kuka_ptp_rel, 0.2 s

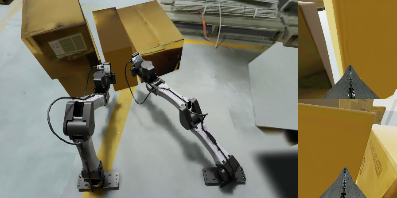R joints 37 160 148 10 4 -7, 619 138 211, 84 54 -5, 54 -83 12, 0. L joints -4 114 67 36 0 1, 577 272 185, 98 -7 -19, -7 -100 -1, 0. Camera -140 49 940, 55 0 -83, -4 -100 -2

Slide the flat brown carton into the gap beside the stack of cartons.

R: PTP_REL {A1 -0.24, A2 -0.83, A3 -1.92, A4 0.30, A5 -3.77, A6 -1.45}
R: GRIP(0.2)
L: PTP_REL {A1 -0.52, A2 0.38, A3 -0.13, A4 -3.72, A5 1.57, A6 -0.02}
